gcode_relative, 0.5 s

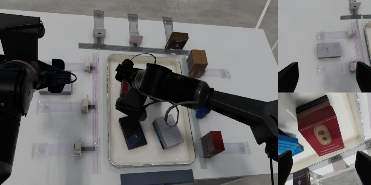R 345 42 103, 50 -4 -86, 42 89 20, 79. L 279 284 259, 63 -2 -77, -4 -100 0, 72. Camera -8 199 719, 45 -23 -87, -9 -97 21

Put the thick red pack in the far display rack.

T1 G91 G1 X-8.7 Y5.9 Z-11.3 A-5.5 B1.7 C8.6 S77.6
T2 G91 G1 X0.0 Y0.0 Z0.0 A0.0 B0.0 C0.0 S71.0
